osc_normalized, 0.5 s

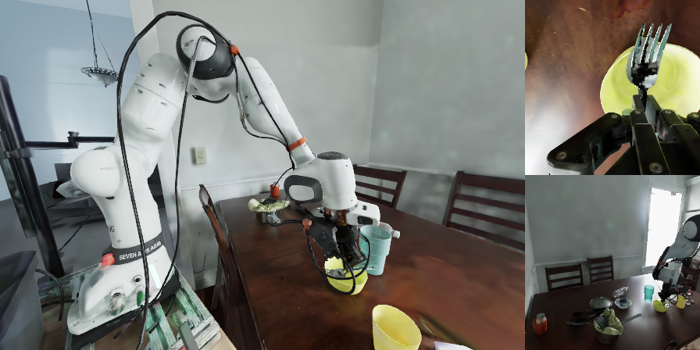R 425 -416 74, 18 -11 -98, 53 85 0, 10. Camera -46 -545 457, 69 69 -22, 70 -71 -4

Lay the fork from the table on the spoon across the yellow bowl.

[-0.004, 0.007, -0.032, 0.000, 0.000, 0.000, 0.99]
